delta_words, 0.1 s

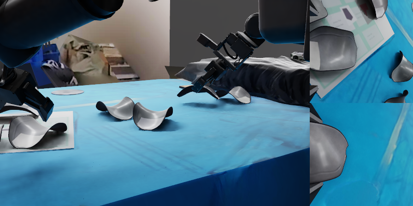R 151 194 1219, -63 76 17, 37 10 93, 93. L -277 171 737, 7 76 65, 94 17 -30, 107. Camera 245, 0 19 98, 100 0 0

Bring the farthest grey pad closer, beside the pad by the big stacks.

R right 6 down 13 near 26 tipaway 5 tipright 2 close 7 L right 0 tipaway 0
